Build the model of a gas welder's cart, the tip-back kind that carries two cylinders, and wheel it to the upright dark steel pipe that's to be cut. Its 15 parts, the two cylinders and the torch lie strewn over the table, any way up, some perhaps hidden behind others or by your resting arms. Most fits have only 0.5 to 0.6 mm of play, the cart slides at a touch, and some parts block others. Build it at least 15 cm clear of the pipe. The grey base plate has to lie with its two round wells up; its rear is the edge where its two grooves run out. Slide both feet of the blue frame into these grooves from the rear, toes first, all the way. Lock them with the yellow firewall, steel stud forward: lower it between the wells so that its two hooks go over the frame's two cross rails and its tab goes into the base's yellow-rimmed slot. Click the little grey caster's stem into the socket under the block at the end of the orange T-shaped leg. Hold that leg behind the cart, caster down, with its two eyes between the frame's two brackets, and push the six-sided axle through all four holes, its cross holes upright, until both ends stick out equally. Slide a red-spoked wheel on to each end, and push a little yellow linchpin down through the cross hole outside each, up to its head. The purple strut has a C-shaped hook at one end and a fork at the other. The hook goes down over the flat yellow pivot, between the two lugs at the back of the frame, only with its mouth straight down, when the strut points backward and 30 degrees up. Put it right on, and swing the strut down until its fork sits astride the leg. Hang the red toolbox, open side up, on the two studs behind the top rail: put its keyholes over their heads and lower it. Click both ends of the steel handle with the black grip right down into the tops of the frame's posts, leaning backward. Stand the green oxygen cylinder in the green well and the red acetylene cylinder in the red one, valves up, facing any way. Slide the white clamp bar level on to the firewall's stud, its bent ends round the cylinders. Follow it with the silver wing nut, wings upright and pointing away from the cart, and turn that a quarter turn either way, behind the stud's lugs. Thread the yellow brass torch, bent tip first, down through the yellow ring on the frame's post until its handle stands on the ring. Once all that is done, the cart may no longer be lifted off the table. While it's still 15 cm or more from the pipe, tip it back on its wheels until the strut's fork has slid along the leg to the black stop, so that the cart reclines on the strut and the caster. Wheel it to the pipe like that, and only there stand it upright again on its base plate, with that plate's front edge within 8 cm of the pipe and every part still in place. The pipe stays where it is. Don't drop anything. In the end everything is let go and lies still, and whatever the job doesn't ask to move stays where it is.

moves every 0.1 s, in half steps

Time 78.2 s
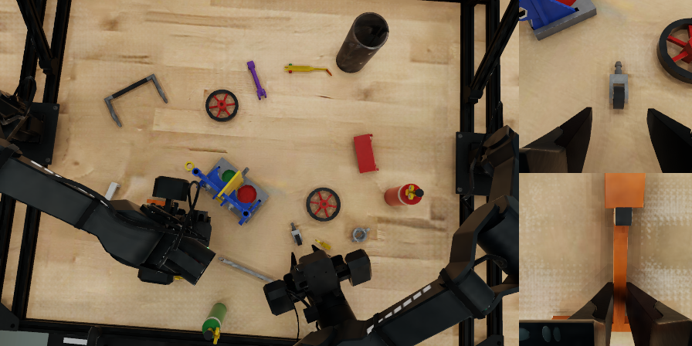C583 R456688244497600500484500401008 L520682235477576560594501534037

R488468497502524498494
R482478497502534498494
R480488497502540498494
R482490499502540500494
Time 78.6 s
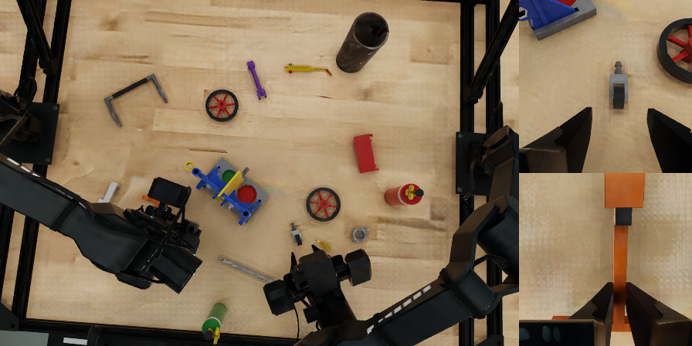C583 R452684244497600502462501407008 L520682235477576560594501534037

R484492503502542500494
R484492505502542500494
R486494507504540498494
R488496507504540498494
